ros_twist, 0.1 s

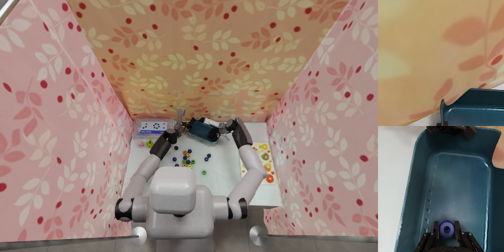R 540 -190 34, 17 47 -87, 94 -34 0, 26. L 629 -48 58, 68 -46 -56, -43 -88 19, 3. Camera -90 -34 1338, 47 0 -88, -1 -100 0

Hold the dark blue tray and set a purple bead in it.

right_twist: {linear: {x: -0.029, y: 0.002, z: -0.013}, angular: {x: 0.00, y: 0.00, z: 0.00}}
right_gripper: {position: 0.014}
left_twist: {linear: {x: -0.002, y: -0.003, z: -0.001}, angular: {x: 0.00, y: 0.00, z: 0.00}}
left_gripper: {position: 0.000}
